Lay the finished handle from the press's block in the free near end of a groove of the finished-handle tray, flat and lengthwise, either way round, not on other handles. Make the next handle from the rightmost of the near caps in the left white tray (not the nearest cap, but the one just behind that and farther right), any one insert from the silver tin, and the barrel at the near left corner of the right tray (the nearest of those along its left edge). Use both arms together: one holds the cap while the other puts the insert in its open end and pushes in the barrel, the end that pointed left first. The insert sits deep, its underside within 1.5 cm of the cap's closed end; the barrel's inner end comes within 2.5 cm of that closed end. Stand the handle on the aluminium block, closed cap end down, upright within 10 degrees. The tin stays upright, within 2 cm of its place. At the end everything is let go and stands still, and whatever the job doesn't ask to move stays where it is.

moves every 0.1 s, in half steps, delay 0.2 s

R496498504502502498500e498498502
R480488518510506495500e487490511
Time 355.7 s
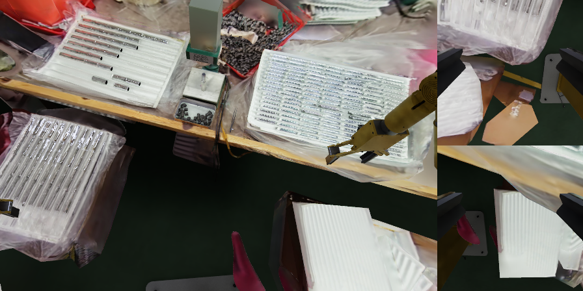C566 R602707330497600502600503508091e640656294 L368709287501600501600499508091e333662257

R467476531519508494500e476480518
R454464540525510492500e470470524
R448456546531512491500e466462527
R446448548535512493500e466458527
R450446542533510495500e468458525
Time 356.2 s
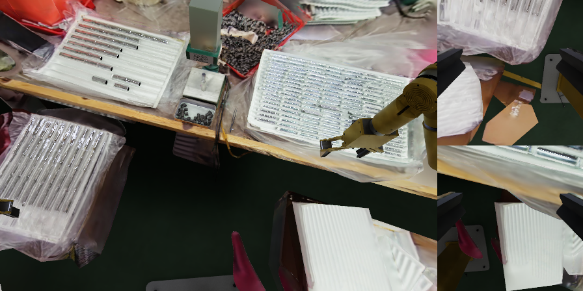C566 R596703335505599515600495498091e636652297 L368709287501600501600499508091e333662257

R457452534528506496500e474462520
R470464524518502500500e483474513
R485482513508500501500e494490505
R492492505
R494496503
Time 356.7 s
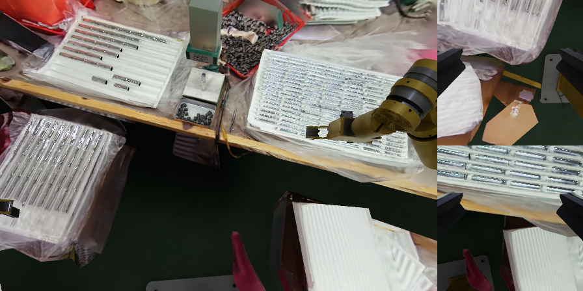C566 R588694343511593535599492489091e630644302 L368709287501600501600499508091e333662257

R494496503
R496496504
R496496504
R496498502
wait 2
R496500506e502500500
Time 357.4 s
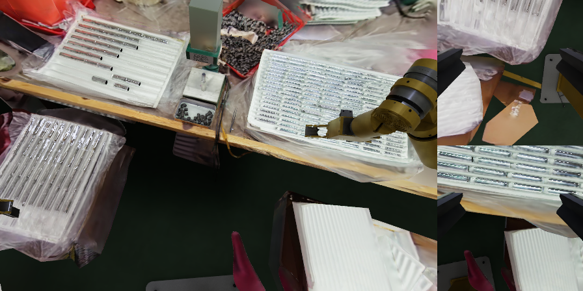C566 R587693344511593536599493489091e630644302 L368709287501600501600499508091e333662257

R486506521506502503500e498502500
R474514542514502503500e496508498
R465520559520502504500e492510497
R454524574524504504500e488512499
R445522586528502504500e484512499
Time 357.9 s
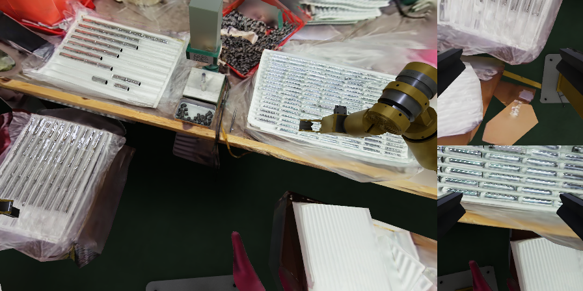C566 R583694351509590543599496487091e629645302 L368709287501600501600499508091e333662257

R434520595534496503500e484512499
R424514594538490503500e484514499
R412508587540484503500e484514497
R401504576540478503500e484514497
R390500561538472503500e484512499
